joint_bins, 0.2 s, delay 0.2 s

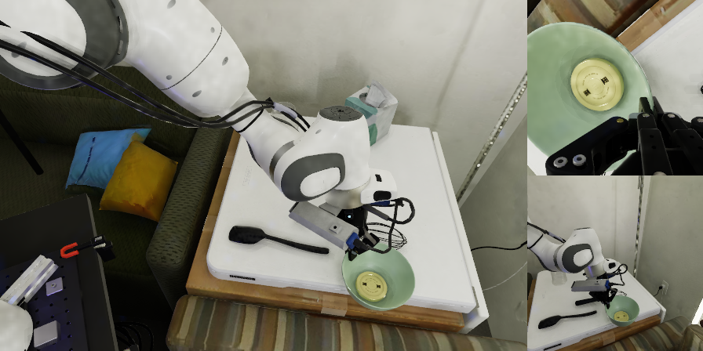R joints 17 52 -23 -98 5 152 -18, 677 -102 60, 7 -28 -96, -26 92 -29, 5. Camera 343 -363 739, 29 60 -74, 90 -43 0

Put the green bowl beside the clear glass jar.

130 120 125 125 127 123 127 0
